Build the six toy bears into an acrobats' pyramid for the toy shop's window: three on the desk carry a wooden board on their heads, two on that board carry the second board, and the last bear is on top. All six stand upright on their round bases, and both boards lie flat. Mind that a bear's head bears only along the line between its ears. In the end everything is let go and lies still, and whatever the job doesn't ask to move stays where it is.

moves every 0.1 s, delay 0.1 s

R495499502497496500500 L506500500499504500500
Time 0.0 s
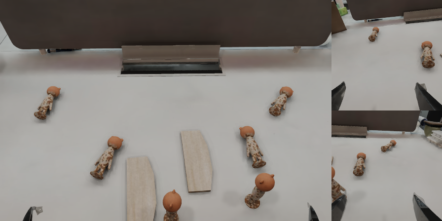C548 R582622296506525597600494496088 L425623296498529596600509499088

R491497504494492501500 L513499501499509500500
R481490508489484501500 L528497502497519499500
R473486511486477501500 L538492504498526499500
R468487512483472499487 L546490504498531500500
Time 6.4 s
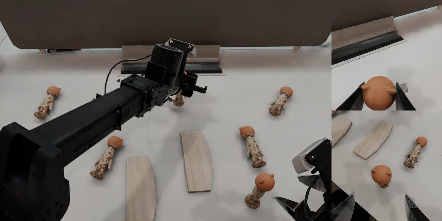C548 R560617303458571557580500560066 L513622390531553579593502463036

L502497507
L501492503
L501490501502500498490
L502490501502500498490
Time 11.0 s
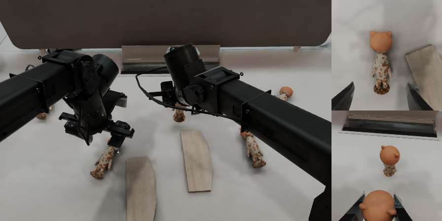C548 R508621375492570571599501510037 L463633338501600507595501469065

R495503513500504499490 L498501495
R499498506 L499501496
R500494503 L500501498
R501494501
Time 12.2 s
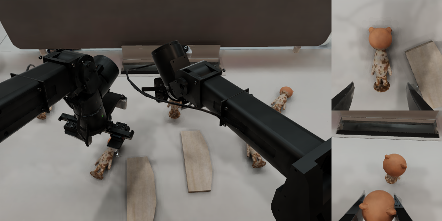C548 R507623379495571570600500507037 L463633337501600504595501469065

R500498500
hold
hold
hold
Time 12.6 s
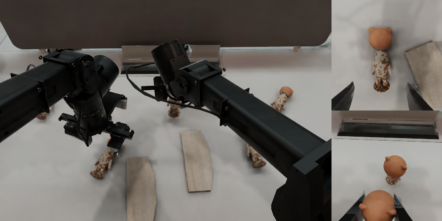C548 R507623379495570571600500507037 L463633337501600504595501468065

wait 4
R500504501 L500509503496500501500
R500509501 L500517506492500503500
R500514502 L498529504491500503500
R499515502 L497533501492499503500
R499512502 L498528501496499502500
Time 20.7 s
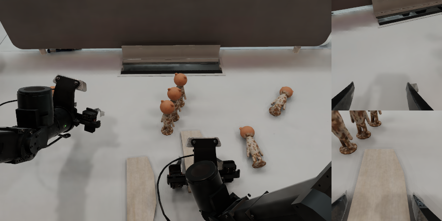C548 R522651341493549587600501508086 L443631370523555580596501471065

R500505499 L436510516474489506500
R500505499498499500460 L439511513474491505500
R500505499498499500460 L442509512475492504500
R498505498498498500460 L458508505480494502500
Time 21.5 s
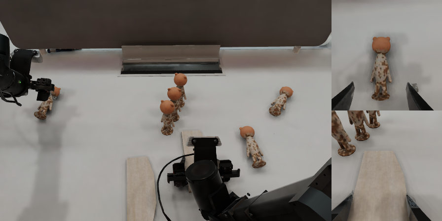C548 R522651341493549587600501507069 L408633382504585552599501490065

R509452515500513500490 L500501496
R513436528503521500490 L500501496
R515434534503525500490 L500500497
R510438535502523499490 L500499498
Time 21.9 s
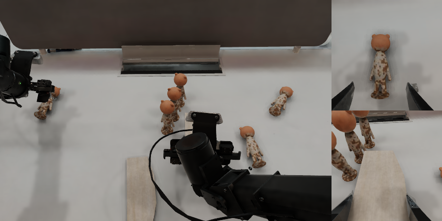C548 R523634348505550586600502492069 L408634381504586551600501490065

R503441535502519498490 L501499498
R488458537500514498490
R477471539499512498490
R472488536499508498490
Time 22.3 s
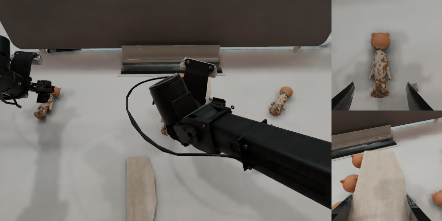C548 R516614367524549584596503471069 L408634381505586551599501490065

R472498532499506498490
R484502523500504498490
R496502512501504498490
R502494506502503499490
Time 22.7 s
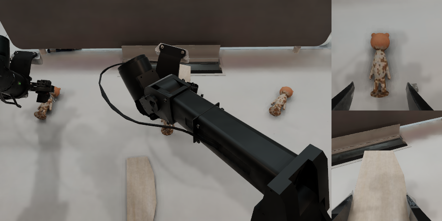C548 R507617376526552581595502468069 L408634381505586551599500490065

R505489503503503499490
R505487502504503499490
R505489502504503499490
R505490501503503499490
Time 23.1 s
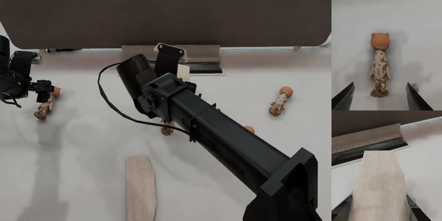C548 R506618377527552581595501468069 L408634381505586551599500490065

R505489501503503499490
R503491501503502499490
R502496501
R501498500
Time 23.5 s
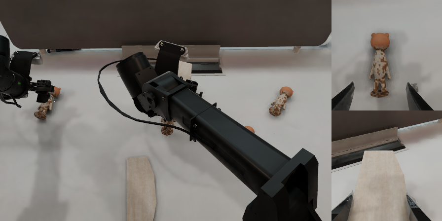C548 R507616377529550582594501465069 L408634381505586551599500490065

R500497500
R500495500
R500494500
R500496500
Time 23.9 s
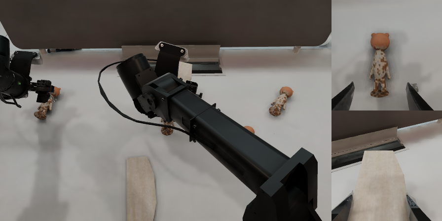C548 R507616377530550582594501465069 L408634381505586551599500490065

R500498500
hold
hold
hold
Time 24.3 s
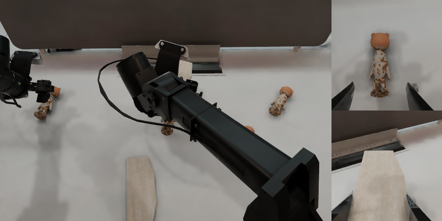C548 R507615377529549582594502465069 L408634381505586551599500490065

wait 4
R500504501 L499506508502500500500
R500507502 L499513517504500500500
R500511503 L499526524506500500500
R501514504 L499536524505500499500
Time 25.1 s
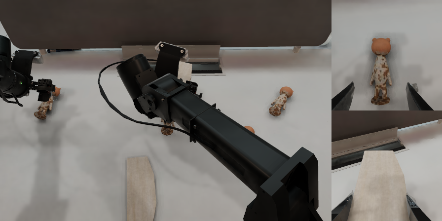C548 R507616378529549582594502465069 L408636384505584554600501490065

R501513503 L500533517503500500500
R500510502 L500526511
R500506501 L501516508
R500505500 L500514505
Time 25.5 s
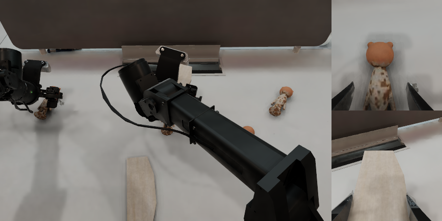C548 R508620378529549582594502465069 L408647389505583556599500490065

R500504500499500500519 L499509503
R499502501499500500519 L499507502
R499502501499499500516 L499506501500499500460
R500507499 L499506501500499500460
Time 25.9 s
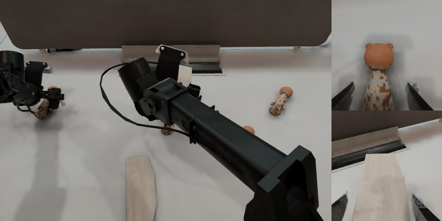C548 R507619379529548582594503465086 L408648390505582557600500490051

R500503498 L499506501500500500460
R498492498 L499506501500500501467
R500482496 L499505500500500501469
R503476493500498501500 L499505499499500500469
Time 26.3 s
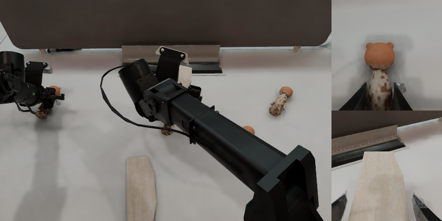C548 R508619378530549582594500465086 L408648391505582558600501490031

R520476494499494501500 L500499496499500500470
R536481498498490502500 L501494493
R554489505497487503500 L511490481
R564495508497486502500 L520486471
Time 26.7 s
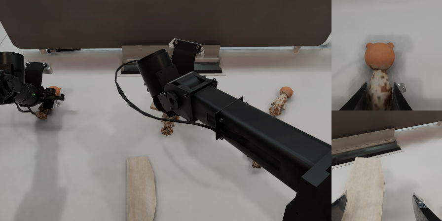C548 R519613375524552582596500472086 L408648389505582557600500490030

R563505509495492503491 L532488462
R561512511493499503491 L542489458
R559522510490506504488 L546489456504500500490
R561528508488511504493 L545490455504499500490
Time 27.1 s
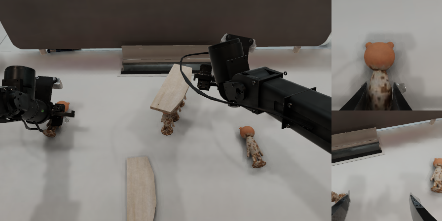C548 R546615380520559578597501475077 L422648371506585553599500489030

R562532508487514505491 L543491456504499500490
R562535506487515506493 L541493457504498500490
R559533505489515507500 L533497467504498499490
R558531504490515507500 L525500477504498499490
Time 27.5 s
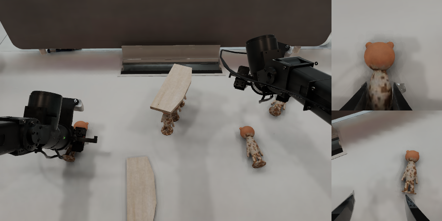C548 R575627384532572562589500454066 L442648350506584554599500488030

R542524503492511506500 L512502490503498499490
R527518501494507505500 L505504496
R508510500497502504500 L501504498500499499524
R499506500499500503500 L501504497499500500524
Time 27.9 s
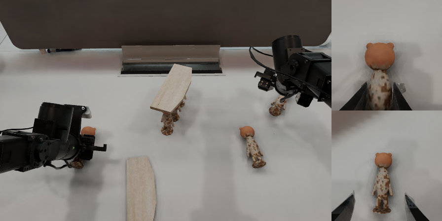C548 R589633386536577552582500443066 L445648349506581558599500490034

R496503500 L500504496498500500519
R496503500
R496503500 L500499499493500501500
R496503501 L500499499486500502500
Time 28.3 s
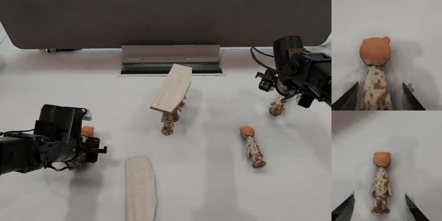C548 R589633386536578552582500443066 L445649348505583555599501490052

R498502500 L500500497477500503500
R499502500 L499502493470500503500
L498503488466500504500
L497503485465500504500
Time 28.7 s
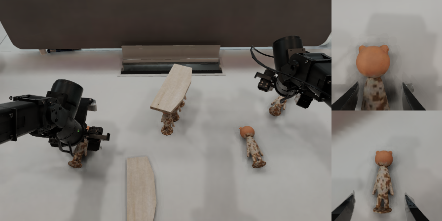C548 R589634386535578552583501444066 L446649350503595530599501490052

L497502484469500504500
L497501485474500503500
L498499488484500502500
L498498489493500501500
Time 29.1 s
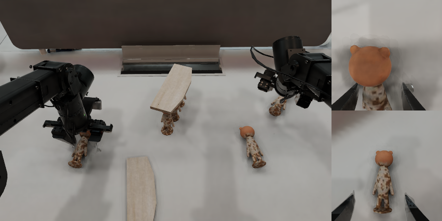C548 R589634386535578552583501444066 L445650348499600497599501490052

L499497494
L499497498
L500495499
L500495499
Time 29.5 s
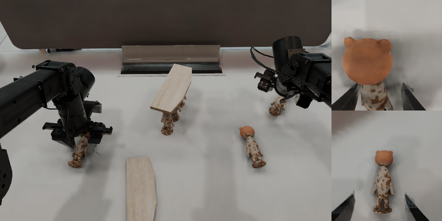C548 R589634386535578552583501444066 L445651346498600493599501490052

L500496499
L500498499
hold
hold
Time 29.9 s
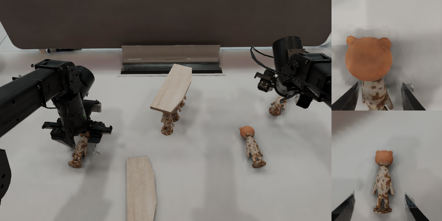C548 R589634386535578552583501444066 L445650346498600493599501490052

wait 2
R505507506 L499500502
R509514513 L498500504499498500500
R513524517500501500500 L497500505
R515530518 L496504503499497500500
R510528513 L497505501499498500460
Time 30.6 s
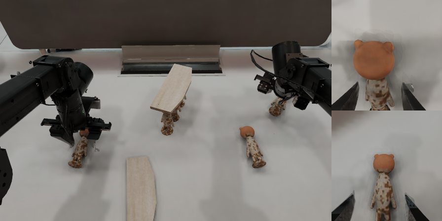C548 R592642390535578551582501442066 L444648348499600493600501491052

R504522508 L499504501499499500460
R501511506 L500504501499499500461
R500505505 L500504500499499500471
R500501503 L500497500500499499472
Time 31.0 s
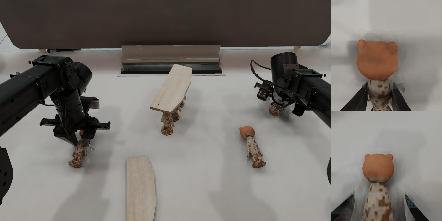C548 R594651393535579551581501442066 L444648348499600493600501492029

L500491501500499499472
R500500501500500500460 L505474508506499499490
R500500501500500500460 L510461514512499499490
R500499500500500500460 L518450526522499498490
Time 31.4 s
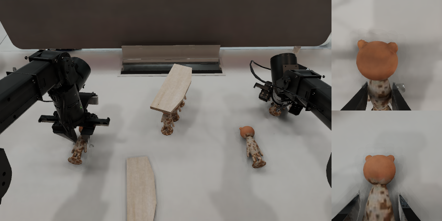C548 R594651393535578551581502442043 L445643349500600496600500493028

R500498500500499500465 L524445535529499498490
R500498500500500500466 L530446541534499497490
R499499500500500500467 L532449543535498497490
R499494498 L538451544536498497490
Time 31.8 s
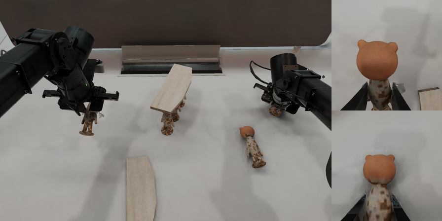C548 R594652393535578551582501442033 L456621362503593536600500492028

R498489496 L542452543536498497490
R496485481500499500490 L547454540537499496490
R495480470500498500490 L550454539537499495490
R493481458503496499490 L554458535538500495490
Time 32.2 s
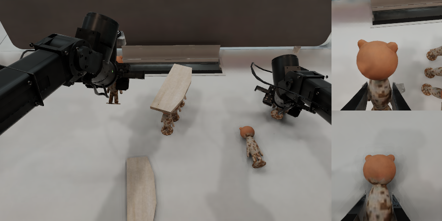C548 R593649385534580549582500443033 L474607376506570571600501491028

R493487448503495499490 L557463530538501495490
R492493442503494500490 L561471525537502494490
R493494441503494500490 L563475522537503494490
R493497443504495499490 L555483518531503494490
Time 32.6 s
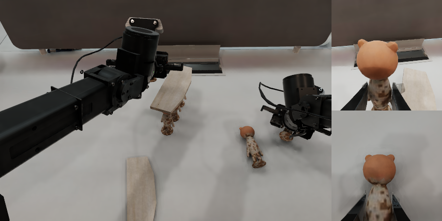C548 R591647360531580551586500449033 L498600385513532594599500487028

R493500446504495499490 L546486515526502495490
R494505458503495500490 L528487513518500496490
R496507471502496500490 L515489509511499497490
R497507487502498500490 L505489506507498497490
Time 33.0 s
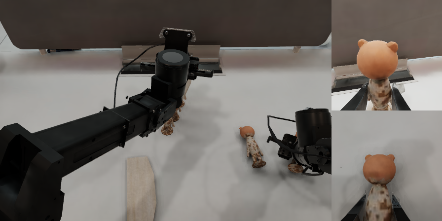C548 R590649341528580554589500454033 L511600390517512598599501483028

R499505496 L501490503505498498490
R499501502502500500521 L500492501503499498490
R499501501501500500521 L501492501503500498490
R499500501501500500517 L501492501503500498490
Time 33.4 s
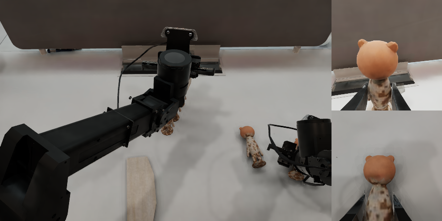C548 R590650340528579555589501454043 L511600390515511598599501484028

L501492501503500498490
R500502500494500503500 L501494500
R499502499487500507500 L501496500
R499503496478499511500
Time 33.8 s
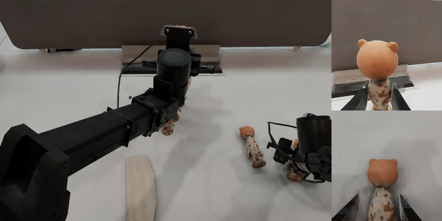C548 R589649341525581552589501455053 L511598390516509598599499484028

R499506491471500514500
R498507488468500516500
R497507485467499517500
R496506484467499517500
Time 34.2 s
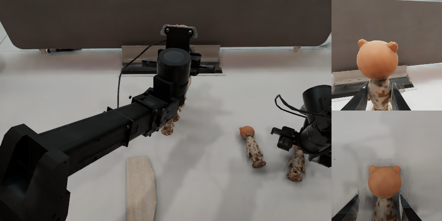C548 R589649343508598519589502454053 L511597390516508598599499484028

R495504484467499516500
R495502484471499514500
R496501484475499512500
R496500486484499508500
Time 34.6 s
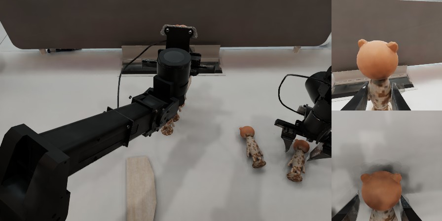C548 R589650342493599488589501454053 L511597390516508598599499484028

R497500488492500504500
R498499492496500501500
R498499496
R499499496
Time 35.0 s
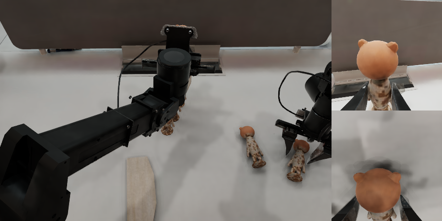C548 R589650340489597480589500454053 L511597390516508598599499484028

R499500495
R499501496
R499501498
hold
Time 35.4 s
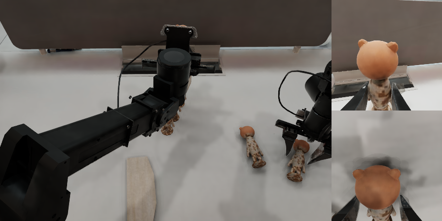C548 R589650339489597479589500454053 L511597390516508598599499484028

hold
hold
hold
L500503499
L500506498
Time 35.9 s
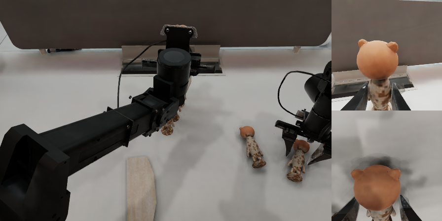C548 R589650339489597478589500454053 L511597390516508598599499484028

L499511497
L499515497
R500500500500500501460 L499513497
R500500500500500500460 L500512498
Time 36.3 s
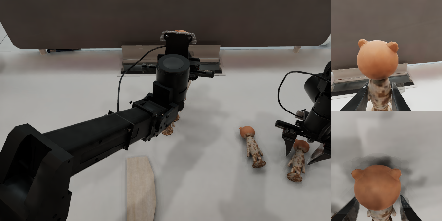C548 R589650339489597478589500454046 L511601390516508598599499484028

R500501500500500500461 L500509499
R501501500500500500470 L499507500
R500494500501500500471 L499504500
R500487500501500500471 L500503499
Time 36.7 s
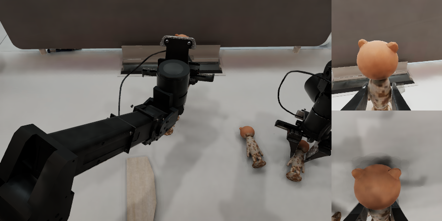C548 R588650339488597478589500454029 L511603389516508598599499484028

R495470502504500498490 L500503499500499501538
R491454506508500496490 L499503500500499501538
R482442512515500492490 L499503500500500501530
R478439515518500490490 L500504500499500501511
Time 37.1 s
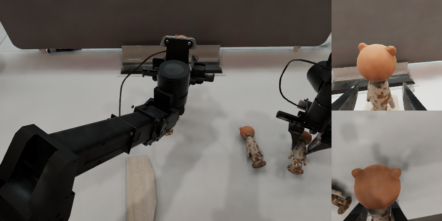C548 R585636341492599487589501455029 L511603389515507599599499485064

R476438518521501489490 L500502493
R476438519522502488490 L498500487
R477439519524502487490 L495494475
R476441519525501487490 L493483466
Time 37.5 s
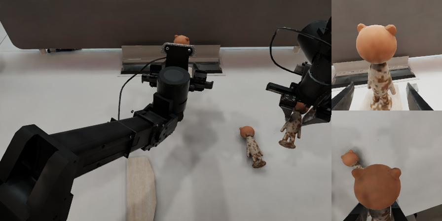C548 R574613346506599514590501456029 L510607384515511598599501485065

R474447519527501486490 L489488457500498498500
R472452519529500485490 L486498451497496499500
R470457519531500485490 L482512447493494499500
R469459520533500486490 L480520444491493499500
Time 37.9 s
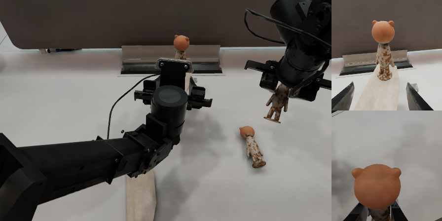C548 R562598351519589542591499459029 L507606368513514598599502487065

R468461521534500486490 L478524443490492499510
R466461521534501487490 L478526442489492499510
R460472521530502489490 L477528442489491499512
R455483520526502491490 L476529441489491499507
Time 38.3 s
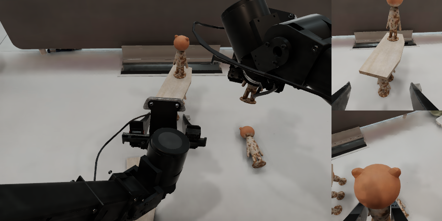C548 R545587357531560574593500462029 L500617341504529596600500496078

R449498520522503493490 L475529441488491499509
R445509519518504494490 L475530441488491499507
R444512518516505495490 L476529443489490499500
R444510517517505496490 L476529446489490500500
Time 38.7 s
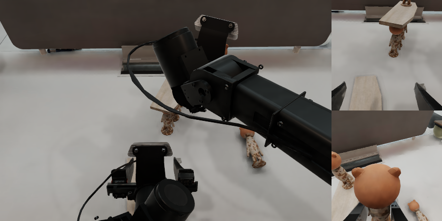C548 R525592362535543583593498462029 L494627321498541591600499503086

R453508515515505498490 L479521460492492500500
R461507513513505499490 L482515472495493500500
R477501509509504499490 L488506487498495500500
R489498506506504500490 L492501495500497501500
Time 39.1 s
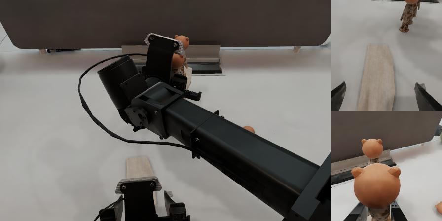C548 R504600368538529588592499461029 L489634306492551586599498510086

R497493503505503501490 L494499500
R502493500504503500490 L494499500
R502493500503502500490 L495499500
R502492500503502501490 L495499500
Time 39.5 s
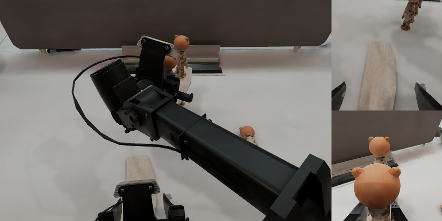C548 R503600368539528588592500460029 L489634306492550586599498511086

R502492500503502501490 L496499500
R502492500503502501490 L497500500
R502494500503502501490
R501495500
